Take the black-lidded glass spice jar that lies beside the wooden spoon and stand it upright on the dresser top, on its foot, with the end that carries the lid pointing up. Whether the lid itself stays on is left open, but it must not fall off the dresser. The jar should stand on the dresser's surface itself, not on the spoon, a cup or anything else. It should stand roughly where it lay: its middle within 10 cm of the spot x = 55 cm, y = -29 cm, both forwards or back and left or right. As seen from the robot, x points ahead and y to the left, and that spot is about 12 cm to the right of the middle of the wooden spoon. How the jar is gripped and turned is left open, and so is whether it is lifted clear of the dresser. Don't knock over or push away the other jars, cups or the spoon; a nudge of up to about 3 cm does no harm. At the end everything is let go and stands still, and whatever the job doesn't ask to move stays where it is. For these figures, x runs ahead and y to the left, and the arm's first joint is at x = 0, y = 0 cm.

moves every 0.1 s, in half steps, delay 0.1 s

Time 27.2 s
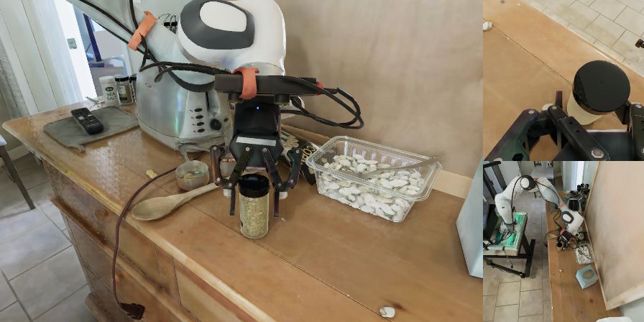C529 R502577343495572431400496503064e394484375

R507428510494504492520
R506396511494506492512
R500366514496506493500
R495350517497506494500
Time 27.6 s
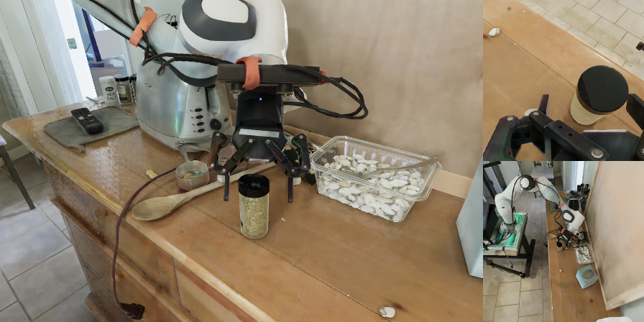C529 R504572344496571430400497503088e394483374

R492360517498504496500
R489376514
R489414509
R489444503
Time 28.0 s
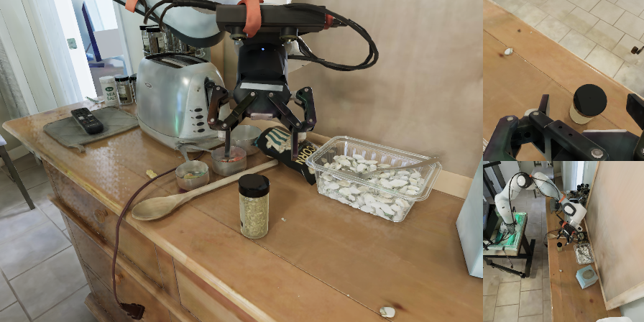C529 R504555346496572431400498504088e393477371

R489464500494502497500
R490472499491502497500
R490472499491502497500
R490472499494502497500
R490474499494502497500
R490474499494502497500
R490474499494502497500
R490474499494502497500
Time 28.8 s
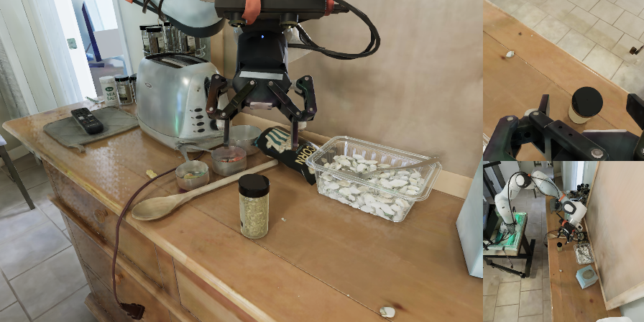C529 R504553346496573431400498504088e392476370

R490476502494502497500
R492480503
R494488503
R497492500
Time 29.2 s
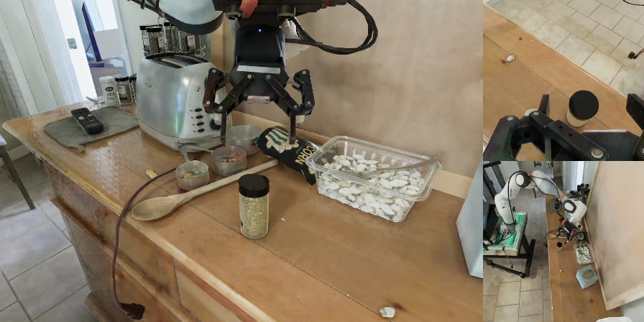C529 R503550346496571430400498504088e391475370

R499496499
hold
hold
hold
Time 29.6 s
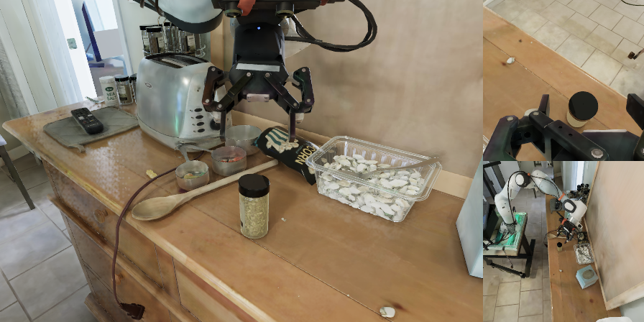C529 R503550346496571429400499505088e391475370

hold
hold
hold
hold
